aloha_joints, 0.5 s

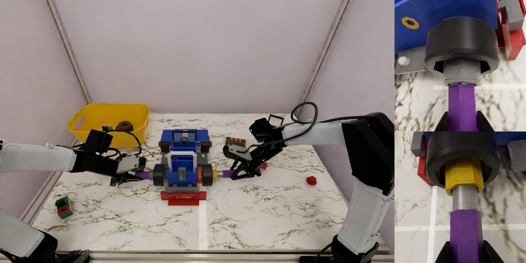R joints 26 106 66 -35 -44 -55, 285 -139 63, -12 70 -70, 98 0 -17, 29. L joints -19 86 38 -9 38 66, 278 206 59, 23 -70 -67, -96 -4 -29, 28. Camera -161 -1 647, 76 0 -65, 0 -100 1
[-0.326, 1.507, 0.666, -0.156, 0.657, 1.143, 0.29, 0.450, 1.859, 1.158, -0.617, -0.762, -0.958, 0.31]

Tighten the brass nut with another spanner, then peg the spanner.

[-0.326, 1.507, 0.666, -0.156, 0.657, 1.143, 0.00, 0.472, 1.875, 1.172, -0.595, -0.768, -0.924, 0.00]
